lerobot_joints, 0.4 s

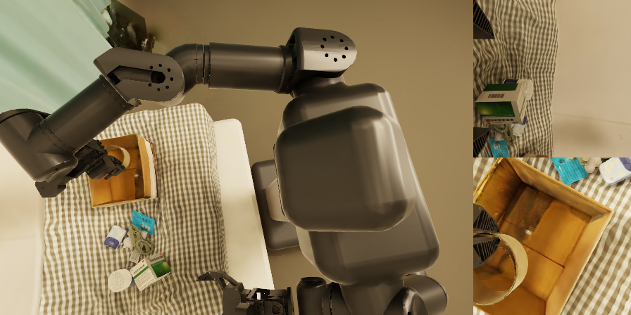R joints -103 -8 110 -40 -98 89 13, 540 -174 183, -5 -5 -100, 48 -88 2, 4. L joints 46 12 7 -148 12 22 -3, 366 229 177, 96 -15 -24, -15 -99 1, 94. Camera 208 31 953, -4 -22 -97, -99 17 0
{"right_j1.pos": -103.4, "right_j2.pos": -8.3, "right_j3.pos": 110.2, "right_j4.pos": -39.8, "right_j5.pos": -97.8, "right_j6.pos": 89.3, "right_j7.pos": 12.8, "right_grip.pos": 5, "left_j1.pos": 45.5, "left_j2.pos": 11.7, "left_j3.pos": 7.0, "left_j4.pos": -147.9, "left_j5.pos": 11.7, "left_j6.pos": 21.9, "left_j7.pos": -2.9, "left_grip.pos": 100}

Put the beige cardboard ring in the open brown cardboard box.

{"right_j1.pos": -97.2, "right_j2.pos": -6.0, "right_j3.pos": 111.9, "right_j4.pos": -26.4, "right_j5.pos": -113.5, "right_j6.pos": 89.3, "right_j7.pos": -3.7, "right_grip.pos": 0, "left_j1.pos": 45.5, "left_j2.pos": 11.7, "left_j3.pos": 7.0, "left_j4.pos": -147.9, "left_j5.pos": 11.7, "left_j6.pos": 21.9, "left_j7.pos": -2.9, "left_grip.pos": 100}
